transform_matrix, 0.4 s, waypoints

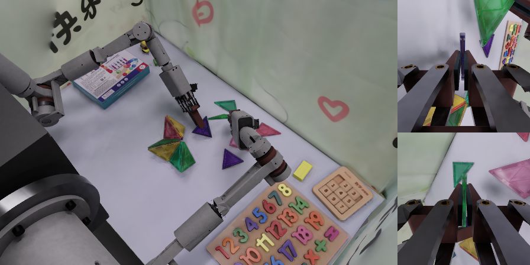R 539 -53 77, 46 57 -68, -44 -52 -73, 4. L 475 22 45, -7 -72 -69, -7 -68 73, 5. Camera 55 -378 892, 39 37 -84, 68 -73 -1
right matrix: 0.771 -0.435 0.465 0.539 -0.637 -0.524 0.566 -0.053 -0.003 -0.732 -0.681 0.077; gripper: 0.004
left matrix: 0.995 -0.068 -0.073 0.475 -0.100 -0.684 -0.723 0.022 0.000 0.726 -0.687 0.045; gripper: 0.005

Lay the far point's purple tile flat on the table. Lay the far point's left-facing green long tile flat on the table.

right matrix: 0.769 -0.438 0.466 0.539 -0.640 -0.521 0.565 -0.054 -0.005 -0.733 -0.680 0.077; gripper: 0.000
left matrix: 0.995 -0.069 -0.073 0.475 -0.100 -0.684 -0.722 0.022 0.000 0.726 -0.688 0.045; gripper: 0.044
